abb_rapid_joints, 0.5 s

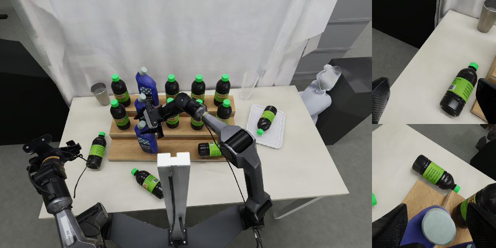R joints 35 119 -103 57 57 -112, 331 132 252, -6 83 -55, 85 33 41, 61. L joints 32 42 -38 -4 38 4, 212 417 293, 68 41 -61, 50 -87 -3, 90. Camera -159 -22 976, 56 -4 -83, -6 -100 0
T_ROB_R: MoveAbsJ [35.0,118.9,-102.5,56.9,56.6,-111.9], vmax, fine, tool0;
T_ROB_R: g_MoveTo 61.3;
T_ROB_L: MoveAbsJ [32.5,42.4,-37.6,-3.8,37.6,4.3], vmax, fine, tool0;
T_ROB_L: g_MoveTo 89.7;

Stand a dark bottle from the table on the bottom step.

T_ROB_R: MoveAbsJ [31.8,112.8,-96.7,56.8,57.5,-104.4], vmax, fine, tool0;
T_ROB_R: g_MoveTo 61.5;
T_ROB_L: MoveAbsJ [25.0,45.1,-39.1,-3.8,50.6,-7.7], vmax, fine, tool0;
T_ROB_L: g_MoveTo 89.4;
